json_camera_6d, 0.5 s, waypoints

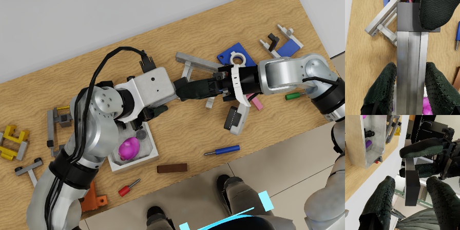R 24 -41 780, -94 17 28, -28 2 -96, 37. L -29 -29 798, 49 -12 86, 39 92 -9, 29. Camera 951, 0 -26 -97
{"right": {"position": [0.024, -0.041, 0.780], "rotation": [0.168, 0.986, -0.024, -0.282, 0.024, -0.959], "gripper": 0.037}, "left": {"position": [-0.029, -0.029, 0.798], "rotation": [0.781, -0.381, -0.494, 0.389, 0.917, -0.091], "gripper": 0.029}}

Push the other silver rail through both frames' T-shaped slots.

{"right": {"position": [0.024, -0.041, 0.780], "rotation": [0.167, 0.986, -0.025, -0.282, 0.023, -0.959], "gripper": 0.000}, "left": {"position": [-0.034, -0.034, 0.796], "rotation": [0.778, -0.389, -0.494, 0.408, 0.910, -0.073], "gripper": 0.000}}
